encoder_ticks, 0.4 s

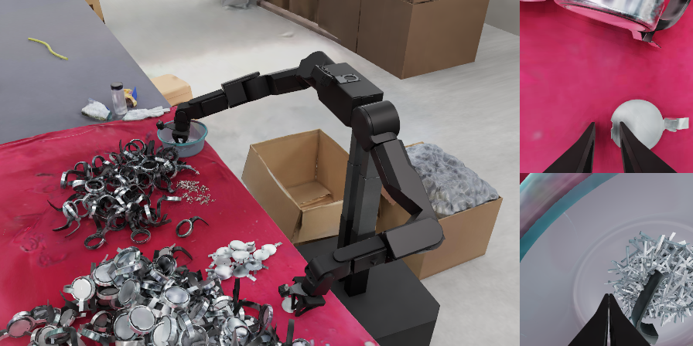R joints -44 52 49 -55 -71 -18 67, 490 -530 37, 15 -6 -99, -37 -93 1, 1. L joints -5 -50 -3 89 57 2 -60, 359 464 15, 38 -9 -92, 4 -99 11, 24. Camera 815 1428 1233, -27 -78 -56, -94 33 0
1549,2635,2604,1426,1241,1848,2808,1,1996,1474,2020,3061,2699,2071,1362,24

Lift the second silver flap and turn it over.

1548,2636,2602,1426,1236,1847,2811,16,2001,1474,2016,3061,2699,2074,1356,17
